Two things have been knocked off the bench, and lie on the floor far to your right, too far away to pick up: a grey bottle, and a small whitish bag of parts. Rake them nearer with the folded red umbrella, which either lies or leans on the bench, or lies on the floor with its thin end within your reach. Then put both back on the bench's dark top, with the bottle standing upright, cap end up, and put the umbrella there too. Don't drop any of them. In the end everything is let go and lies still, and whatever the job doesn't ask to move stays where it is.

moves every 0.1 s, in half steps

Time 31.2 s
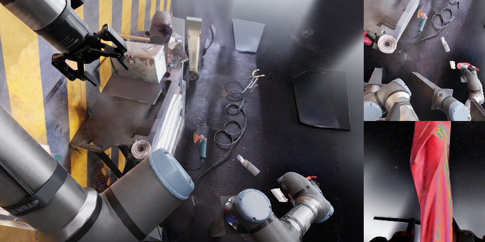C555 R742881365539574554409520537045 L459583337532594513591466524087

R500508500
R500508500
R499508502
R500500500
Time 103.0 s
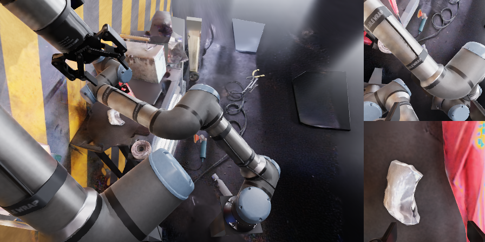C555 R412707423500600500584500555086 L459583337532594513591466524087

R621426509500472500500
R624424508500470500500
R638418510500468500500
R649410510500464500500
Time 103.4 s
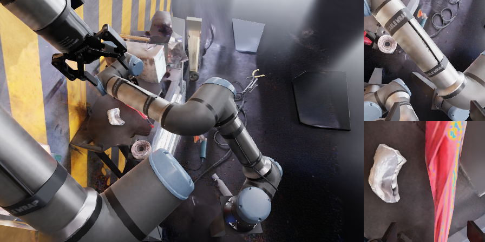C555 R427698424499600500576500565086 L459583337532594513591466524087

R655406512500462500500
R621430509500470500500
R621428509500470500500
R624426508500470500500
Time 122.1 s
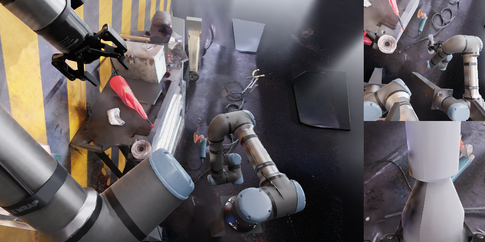C555 R559853396470588537580502560066 L459583337532594513591466524087

R436326553548492539490
R451364542537494532490
R448360542538494533490
R446356546540492534490
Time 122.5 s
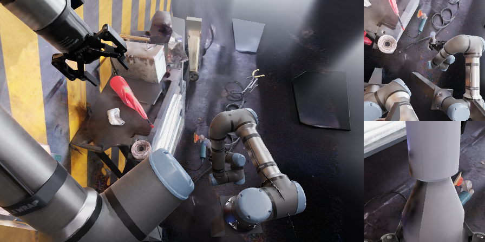C555 R552835402457575550578503563066 L459583337532594513591466524087

R441340552544492539490
R435328558547492541490
R450364543538494533490
R447360547537494534490
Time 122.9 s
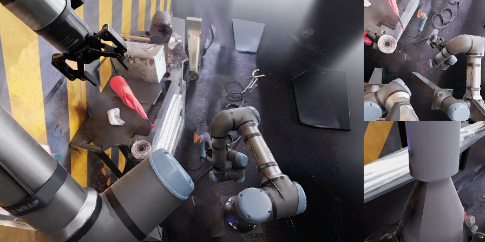C555 R545817408445557561576503565066 L459583337532594513591466524087

R446356548537492534490
R440342554541492537490
R436330561537490534490
R449366548528492526490
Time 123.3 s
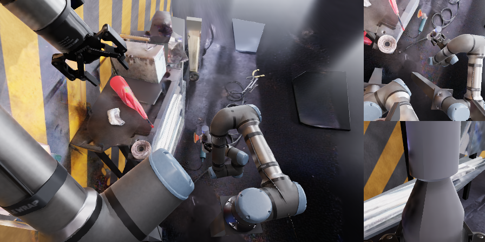C555 R538799415436538567573504568066 L459583337532594513591466524087

R446362548523492523490
R445358550518492517490
R440346558513490513490
R435334562509490508490
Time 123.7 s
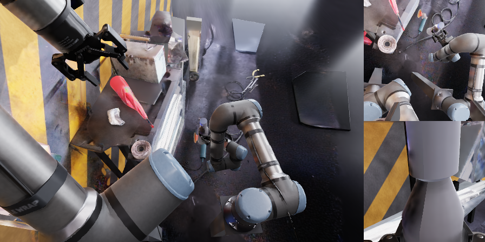C555 R532782421431528567570503571066 L459583337532594513591466524087

R448372549504492505490
R445368550501492503490
R444364552499492502490
R438350560500490500490
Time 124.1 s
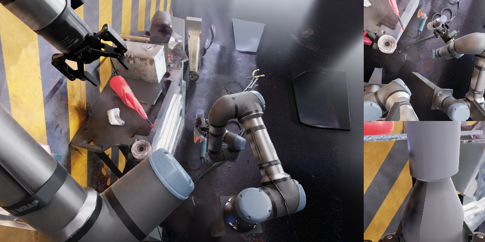C555 R525765428428526565568504573066 L459583337532594513591466524087

R434338567500488500490
R447374551500492500490
R446370553500490500490
R443366556500490500490
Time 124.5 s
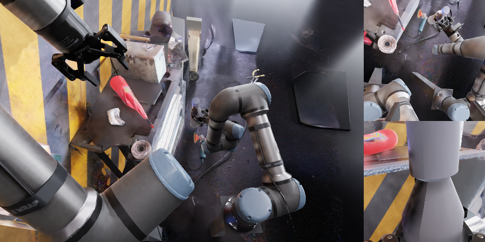C555 R518748435426526562565504576066 L459583337532594513591466524087

R438352564500490500490
R432340573500490500490
R447374558500492500490
R444370559500492500490
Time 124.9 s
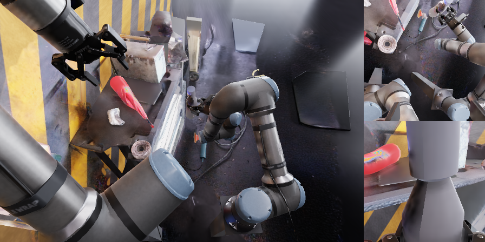C555 R511731443424526559562504578066 L459583337532594513591466524087

R442368562500490500490
R436354571500490500490
R448382557500490500490
R447376561500490500490
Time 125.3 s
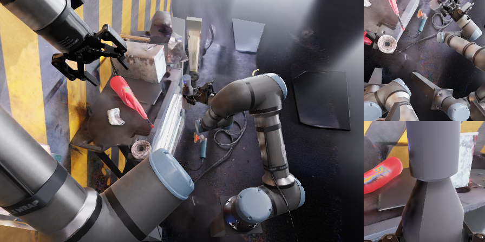C555 R505716451422526556559504581066 L459583337532594513591466524087

R444370566500490500490
R437356573500490500490
R448384559500492500490
R445376564500490500490
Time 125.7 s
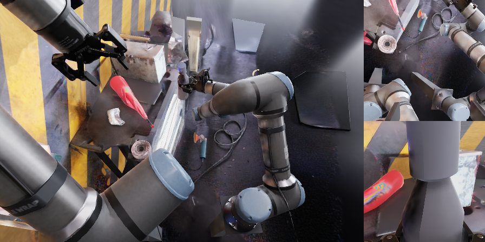C555 R498701459419526553556504583066 L459583337532594513591466524087

R443372568500490500490
R436358578500488500490
R449386562502492501490
R462418542502494501490
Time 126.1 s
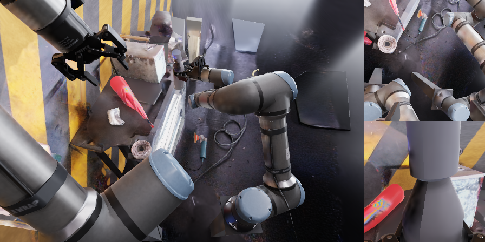C555 R492688467418526550553504585066 L459583337532594513591466524087

R477450523
R488474511
R492486504
R496492502
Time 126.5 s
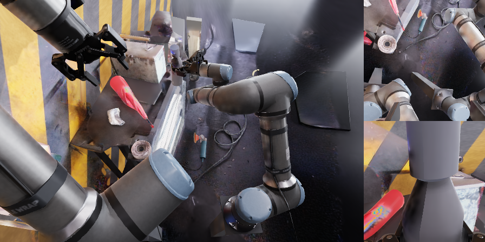C555 R490682470417526549552504585066 L459583337532594513591466524087

R497496501
hold
hold
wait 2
R445524504498496499490
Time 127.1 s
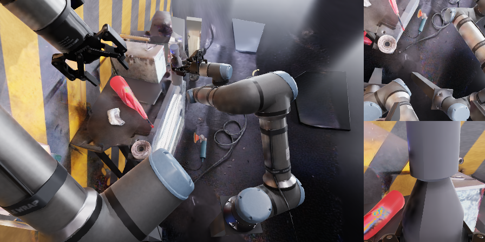C555 R489682470417525549551504586066 L459583337532594513591466524087

R322576504500490500490
R198632491500482500490
R224624489500484500490
R286598485500488500490
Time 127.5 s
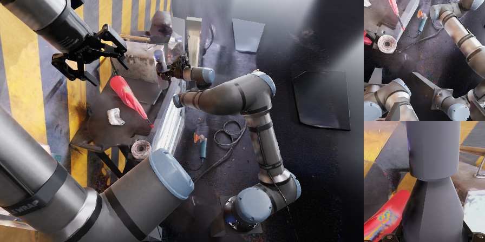C555 R463692470414525544547503588066 L459583337532594513591466524087

R316588476500490500490
R378560481500494500490
R418544486
R451528491
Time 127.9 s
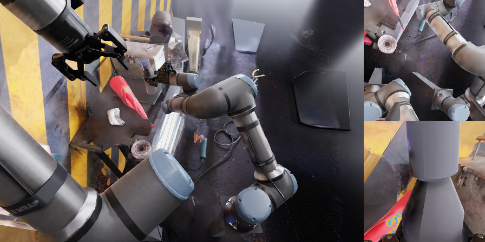C555 R446700467413525542544503590066 L459583337532594513591466524087

R476518496
R488512499
R496508499
R499506502
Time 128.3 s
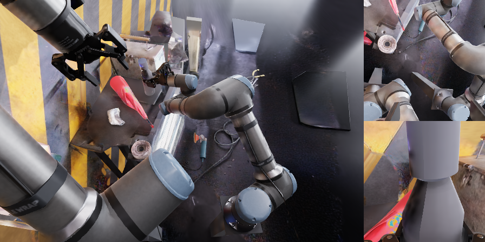C555 R444701467413525541543503590066 L459583337532594513591466524087

R502504501
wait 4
R502500501
R500502500
R500504500
R500506500
R500508500
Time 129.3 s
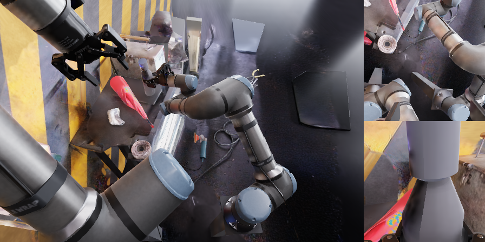C555 R444702467413525541544503590066 L459583337532594513591466524087

R498510499
R498510499
R498510499
R498510499
